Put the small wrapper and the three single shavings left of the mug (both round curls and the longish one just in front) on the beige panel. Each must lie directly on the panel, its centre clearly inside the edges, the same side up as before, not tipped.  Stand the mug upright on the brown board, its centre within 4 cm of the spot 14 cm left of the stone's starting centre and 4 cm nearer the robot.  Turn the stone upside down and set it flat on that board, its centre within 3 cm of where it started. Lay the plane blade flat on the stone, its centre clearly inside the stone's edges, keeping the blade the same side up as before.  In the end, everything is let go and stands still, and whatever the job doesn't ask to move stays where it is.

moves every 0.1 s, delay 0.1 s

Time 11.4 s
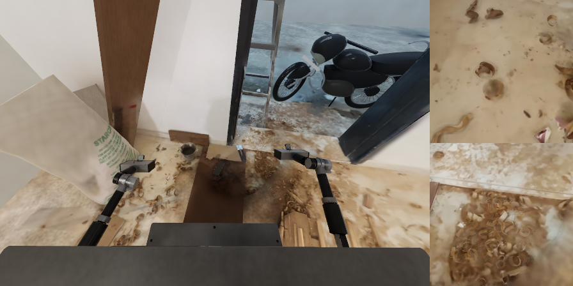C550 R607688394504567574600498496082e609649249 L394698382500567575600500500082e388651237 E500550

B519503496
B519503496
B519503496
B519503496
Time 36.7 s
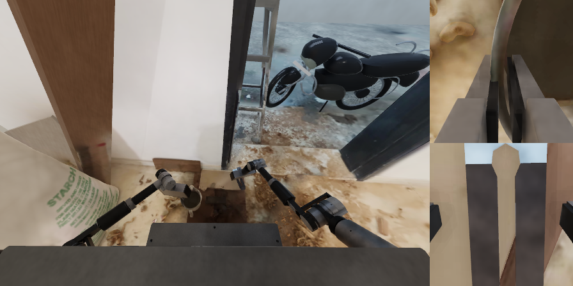C550 R545748371494597525597499525063e585639278 L453726323516599495596484477004e384648258 E500550

L509508493500512500497
L507510495500509500497
L503511497500504500497
L501512499
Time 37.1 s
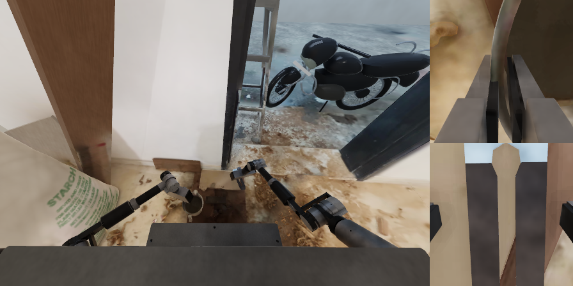C550 R545748371494597525597499525063e585639278 L456729321515599492591484461004e386648260 E500550

L500512500
L500512500
L500507500
hold
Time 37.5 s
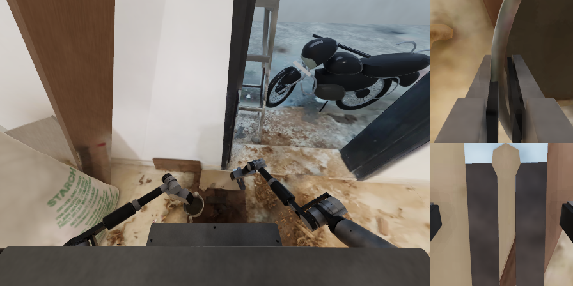C550 R545748371494597525597499525063e585639278 L456734320515599492591484461004e386648260 E500550

hold
hold
R500502500
R500502500
R499502500
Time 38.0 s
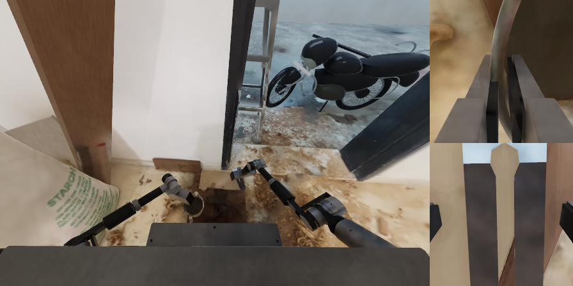C550 R545749371494597525597499525063e584639278 L456734320515599492591484461004e386648260 E500550

R499503500
R500503500
R500503500
R500503500
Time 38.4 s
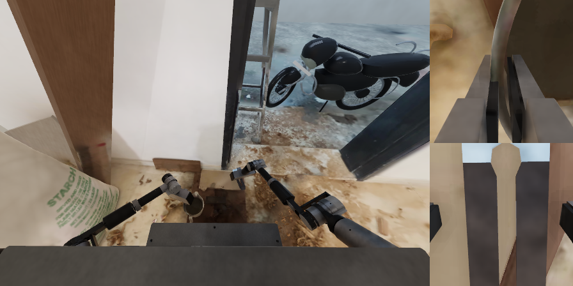C550 R545750371494597525597499525063e584639278 L456734320515599492591484461004e386648260 E500550

R500502500
R500500500
hold
hold
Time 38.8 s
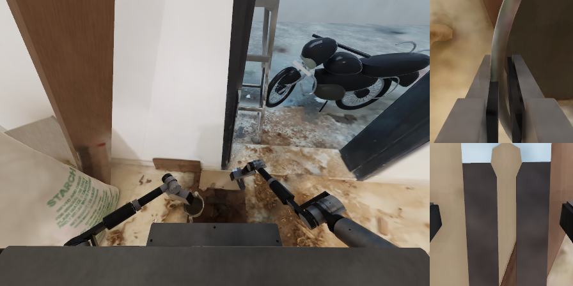C550 R545750371494597525597499526063e584638279 L456734320515599492591484461004e386648260 E500550

hold
R500501500500500500491
R500502500500500500491
R500501500500500500460
R500501499500500500460
R499501500500500500460
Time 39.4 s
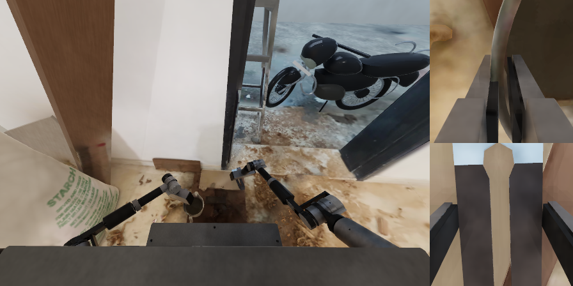C550 R544750371494597525597500525043e584638279 L456734320515599492591484461004e386648260 E500550

R500501500500500500460
R500500500500500500460
R500495500
R500490500
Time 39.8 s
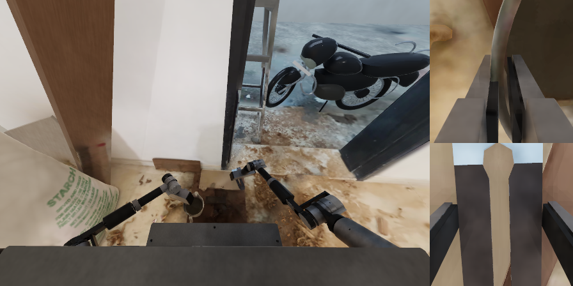C550 R544749371494596526597499526043e584639279 L456734320515599492591484461004e386648260 E500550

R500484500
R500479500
R501489500
R501499500
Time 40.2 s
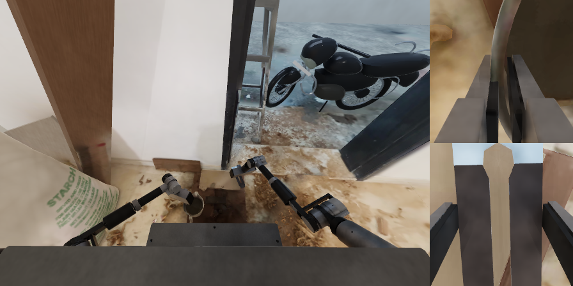C550 R543742372494596526597499526043e586640277 L456734320515599492591484461004e386648260 E500550

hold
hold
R495500494500495500490 L500500500500501500539
R489500489500490500490 L500500500500501500539
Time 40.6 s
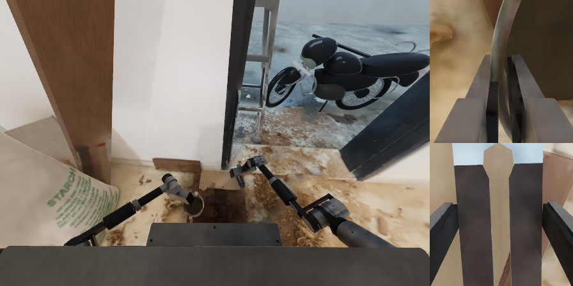C550 R543741372493596526596499527043e586640276 L456734320515599492590483461013e386648260 E500550

R479500479500481500490 L500500500500500500519
R471500470500473500490
R468501466500471500490 L498493500
R466500465500470500490 L496484501
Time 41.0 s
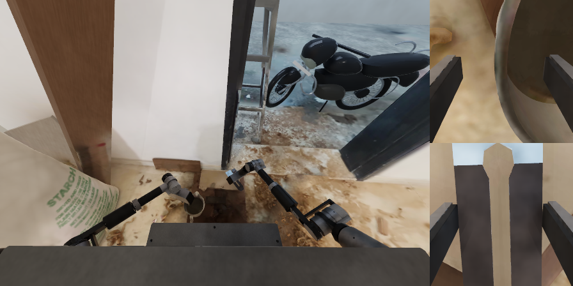C550 R533741362486596523582499557043e587643271 L457733321515599493590483460042e386648260 E500550

R466499465500470500490 L494476501
R467499466500470500490 L491473500501499501500
R466500466500470500490 L480484494504499501500
R466500467500470500490 L470494488506499500500
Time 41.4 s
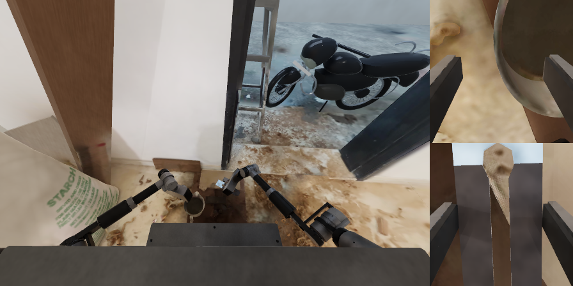C550 R519741348478596514548498588044e587645267 L454723321516599495590484460042e382647258 E500550

R470501471500473500490 L456509479508498501500
R475502475500478500490 L448519475511498502500
R481505481500484500490 L443524470510498502500
R485507486500487500490 L442525468510498502500
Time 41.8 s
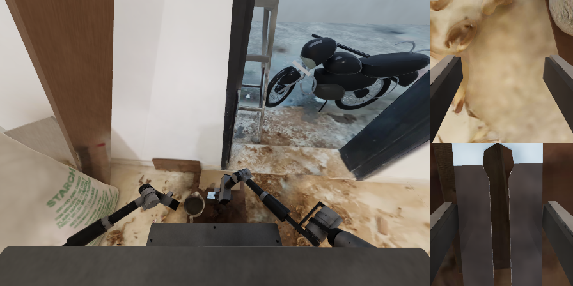C550 R507742334474597504511499599044e583645267 L435726314514598510591491461042e365645241 E500550

R492509492500493500490 L442525468510497502500e464482438
R496510497500498500490 L445524469510497502500e471479441
R499510498 L457526475507498502500
R500510500 L469528480504499502500
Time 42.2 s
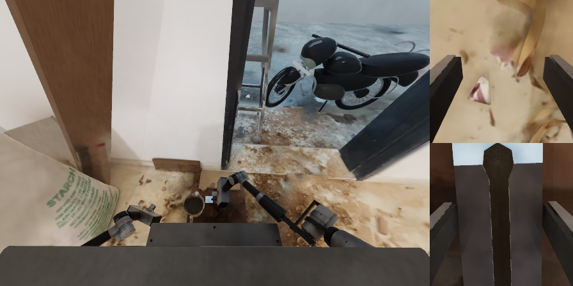C550 R503747330474597501502499600044e579644267 L410737302512596527593499463042e350638217 E500550

R499506500500499500517 L483525489
R500502500500500500517 L495521495
R500500500500500500512 L499511499
L499503500
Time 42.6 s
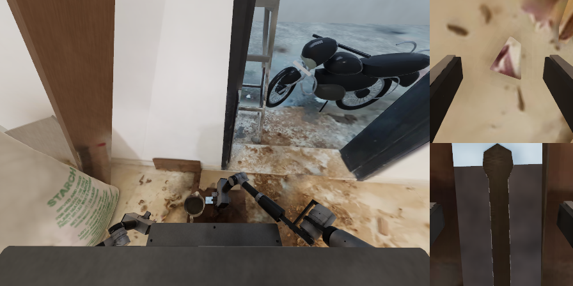C550 R504748330474597501501500600060e579644268 L406746299510595529593501464042e349637212 E500550

R500493500
R500485501
R507478502500503500500
R515474503500505500500
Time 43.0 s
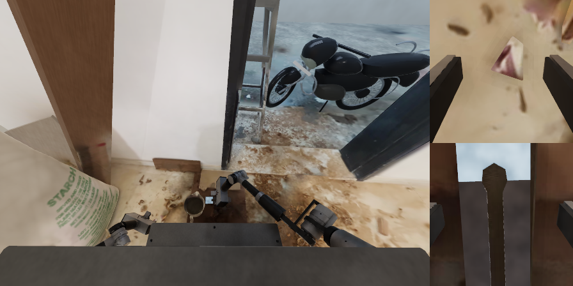C550 R503742332474596502502499600060e581644267 L406745299510595529593501464042e349637212 E500550

R530475508501509500500
R541477509501513500500
R549478511500516500500
R554480511500518500500e541505488
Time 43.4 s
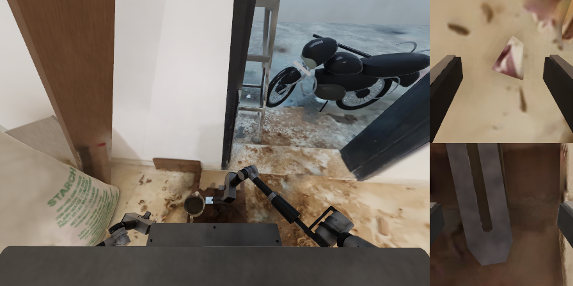C550 R516731335474596506518499598060e593647263 L406745299510595529593501464042e349637212 E500550

R551482511501516500500e538503488
R548485510500514499500
R532490506500510500500
R519494504500506500500
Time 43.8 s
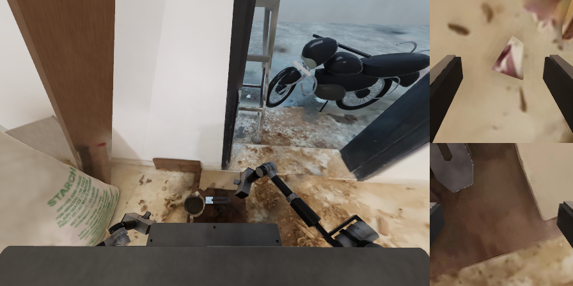C550 R537723339477596512540498592060e607648258 L406745299510595529593501464042e349637212 E500550

R510498501
R502500500
hold
hold
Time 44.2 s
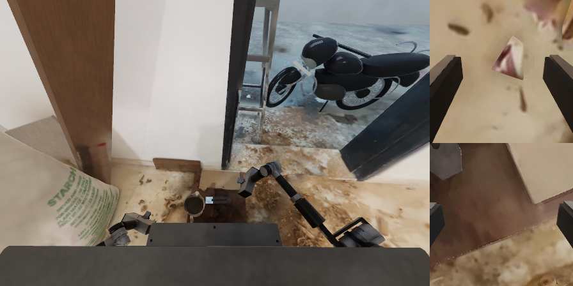C550 R540722340477597513544498590060e609648257 L406745299510595529593501464042e350637212 E500550

L500504499
L501507499
L501509500
L501510500
L500510500
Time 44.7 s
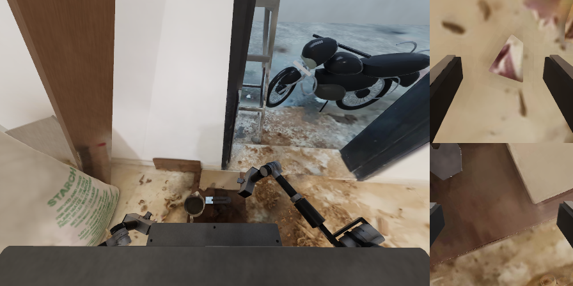C550 R540722340477597513544498590060e609648257 L406748299510595529593501464042e351638212 E500550

L500509500
L501509500
L501510500500500499500
L501509500
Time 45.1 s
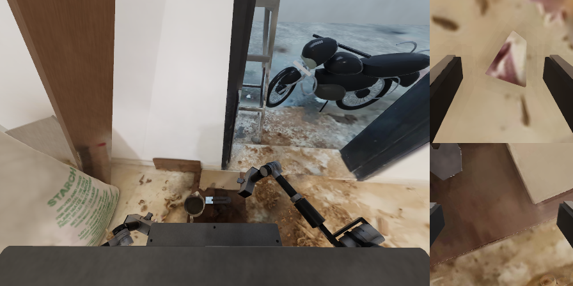C550 R540722340477597513544498590060e609648257 L406752299511595529593501464042e352639213 E500550

L500508500
L500507500
L501506500
L501503500
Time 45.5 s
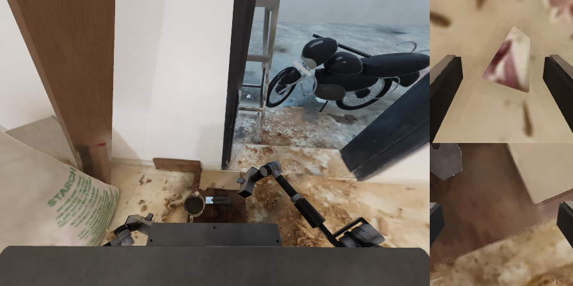C550 R540722340477597513543498590060e609648257 L406755299511595529593500464042e353639213 E500550

L500500500 B500500500
B500500500
hold
hold
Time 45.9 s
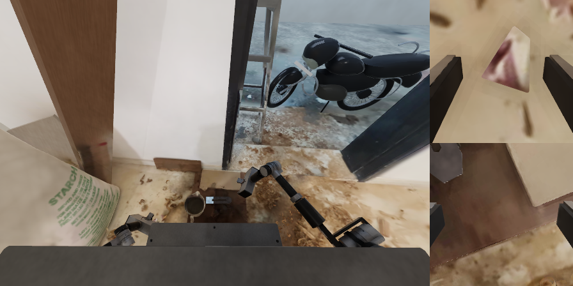C550 R541722340477597513544498590060e609648257 L407755300511595530593500464042e354640213 E500550

L500499499
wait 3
L500500502
L501499503
L501500502
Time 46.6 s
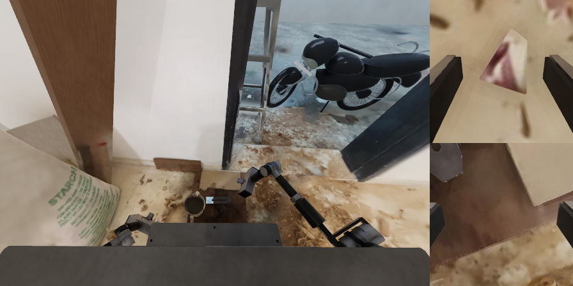C550 R540722340477597513544498590060e609648257 L407755300512595530593500464042e354640213 E500550

L500502501
L500502500
L500502500
L500503500
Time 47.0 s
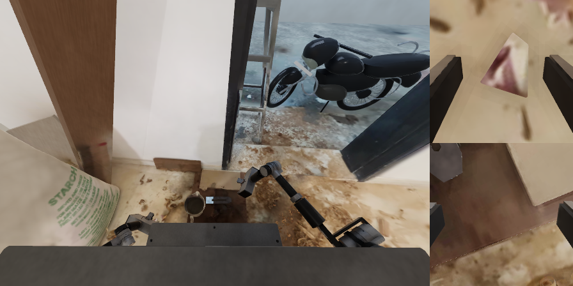C550 R540722340477597513544498590060e609648257 L407755300511595530593500464042e354640214 E500550

L500500500
L500500500
hold
L500500500
L500499499
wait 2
L500502500
L500502500500500500473
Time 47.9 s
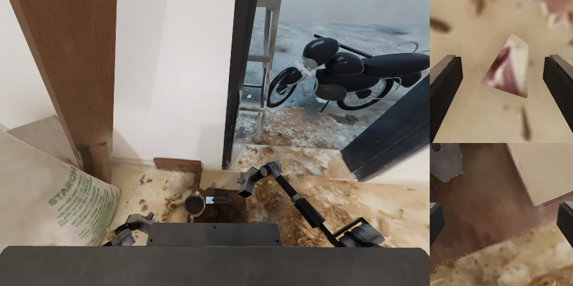C550 R540722340477597513544498590060e609648257 L407755300511595530593500464042e354640214 E500550

L499500500500500500473
L500500500500500500494
hold
hold
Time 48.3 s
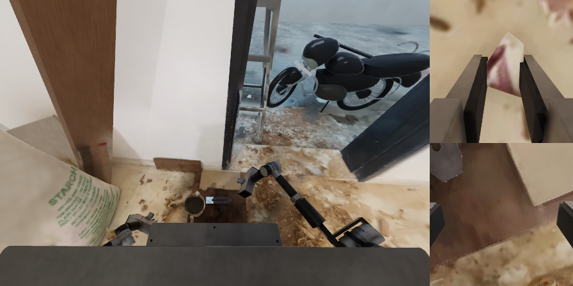C550 R540722340477597513544498590060e609648257 L407755300511595530593500464015e354640214 E500550

hold
L500501500500500500494
L499501500500500500494
hold
hold
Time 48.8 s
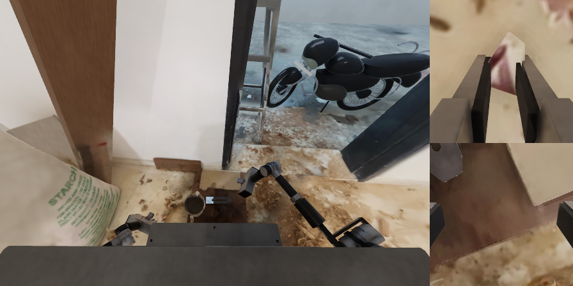C550 R540722340477597513544498590060e609648257 L407755300511595530593500464011e354640214 E500550

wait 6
L500492500500500500489
L500483500500500500489
L505478505500500500490
L510476509
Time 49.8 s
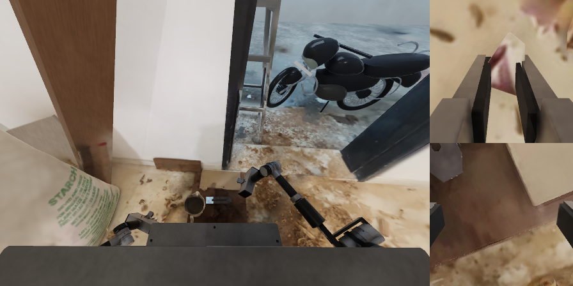C550 R540722340477597513544498590060e609648257 L408749301511595530593500464011e353640215 E500550

L523480521501501500490
L533486531501502499490
L541490539501502499490
L546492546501502500490
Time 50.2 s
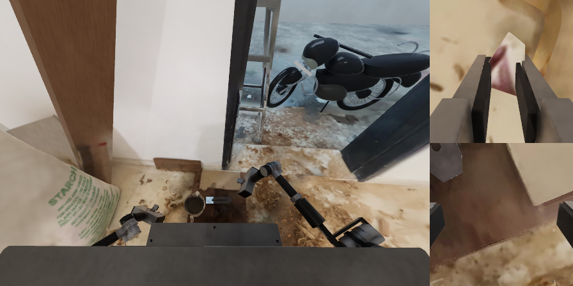C550 R540722340477597513544498590060e609648257 L418742310512595530593500463011e357642221 E500550

L548494546500503500490
L548493547
L548493545501502499490
L550493544501503499490
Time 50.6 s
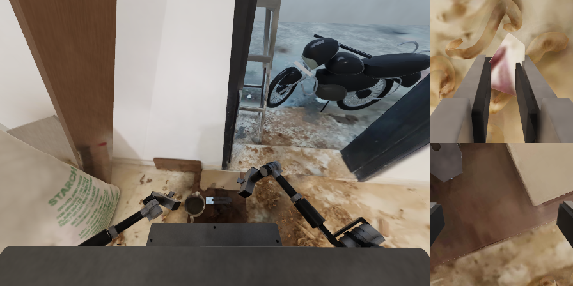C550 R540722340477597513544498590060e609648257 L438740329513595529591500459011e373649239 E500550

L551494540501503500490
L553495539501503500490e548501536
L556497533501503499490e550498533
L559497529501503499490
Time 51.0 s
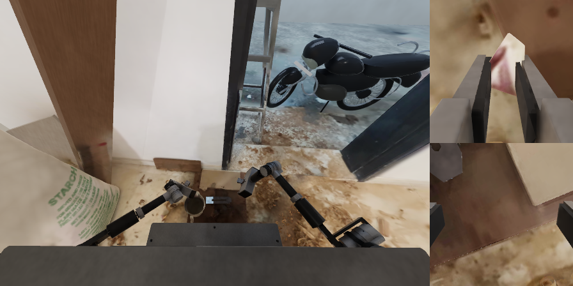C550 R540722340477597513544498590060e609648257 L460739344514595529589500455011e393650256 E500550

L557499526501503500490
L559500523501503500490
L553502519500503499490
L546503516
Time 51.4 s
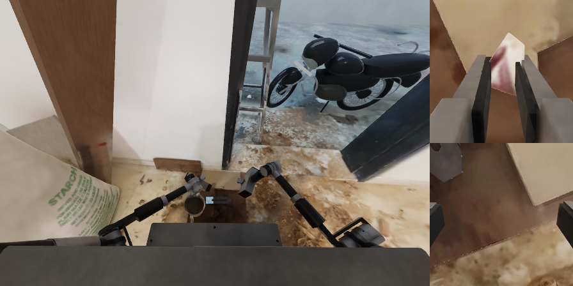C550 R540722340477597513544498590060e609648257 L484740354516594529587501451011e413645269 E500550

L535506512500502500490
L526509509e523481526
L515511505e514485520
L505514503
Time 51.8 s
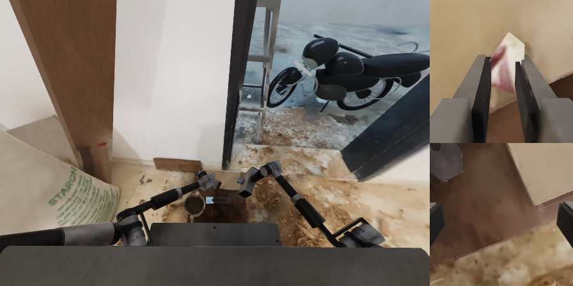C550 R540722339477597513544498590060e609648257 L497743359517594529586500449011e426638279 E500550

L501514501
L501512501
L500508500500500500524
L500502500500500500524
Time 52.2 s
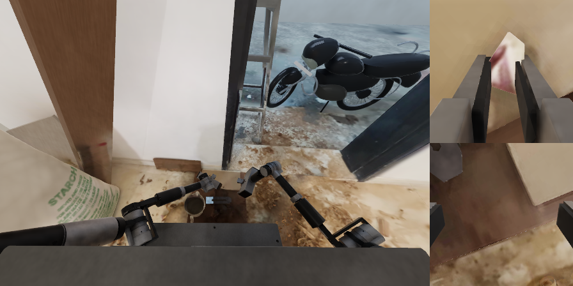C550 R540722339477597513544498590060e609648257 L498749359516594529586501449017e430634282 E500550

L500500500500500500512
hold
hold
hold
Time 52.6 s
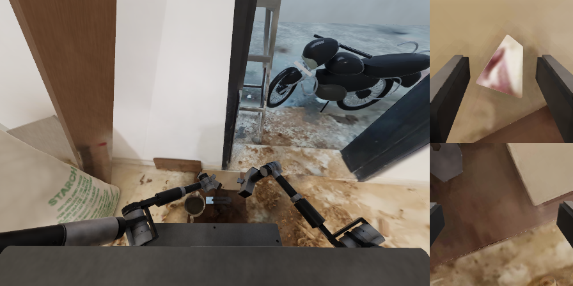C550 R540722339477597513544498590060e609648257 L498749359517594529586501449034e430634282 E500550

hold
L500492500
L500484499
L497477498
L492474496
L478480493500498500520
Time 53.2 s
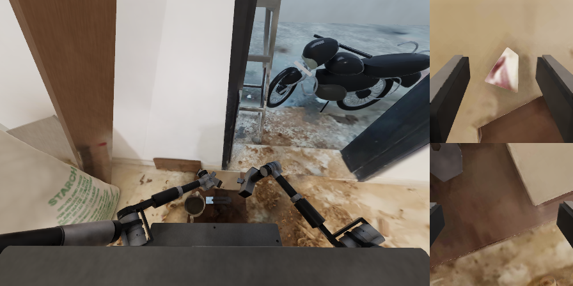C550 R540722339477597513544498590060e609648257 L498740360517594530586500449034e424638279 E500550

L465488490500496500520
L452497487499494500500
L442503484498493500500
L439503485499494500500
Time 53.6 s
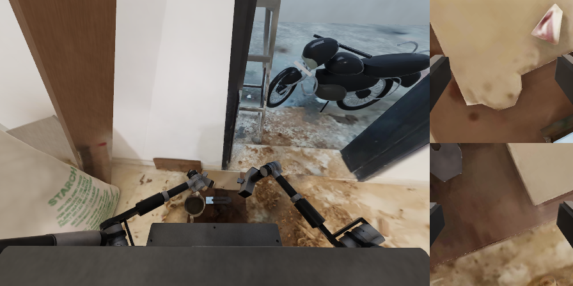C550 R540722339477597513544498590060e609648257 L482735355515594530589500454054e408644271 E500550

L438505484499494501500
L437506483498493501500
L438505484499493501500
L438504484499493501500
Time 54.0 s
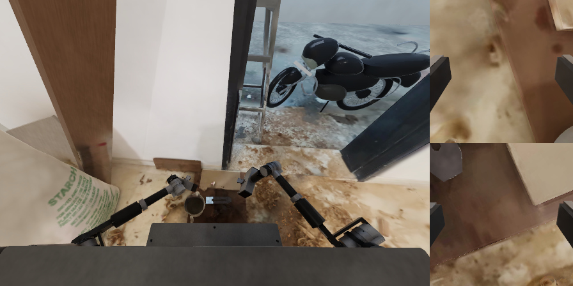C550 R540722340477597513544498590060e609648257 L455736349512595529593500463054e389648261 E500550

L436505483498493501500
L437504484499493500500
L437504484499493500500
L436504484498493501500
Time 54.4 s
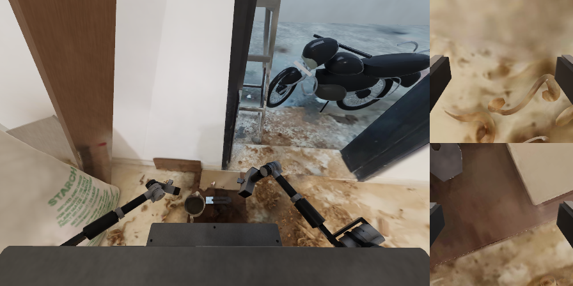C550 R540722340477597513544498590060e609648257 L428738342508596528596500474054e372647250 E500550

L437504483498494501500e470492474
L438504484499494501500e472491474
L438504483499493501500
L438504483498493501500
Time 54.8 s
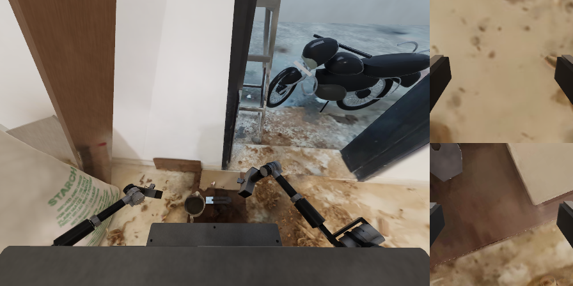C550 R540722340477597513544498590060e609648257 L402739336504596527599500483054e358643240 E500550

L440504485499493501500
L454511488499495501500
L468517491499497501500
L484517496
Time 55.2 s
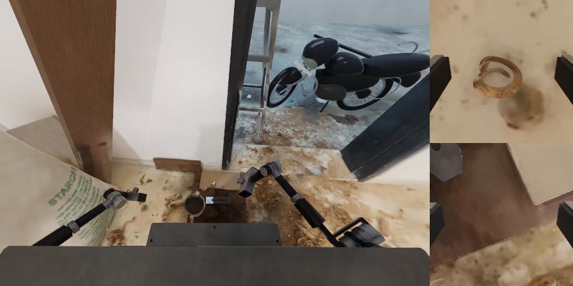C550 R540722340477597513544498590060e609648257 L380742331501597526600501492054e348637234 E500550

L495517498
L499510499
L501503500
hold
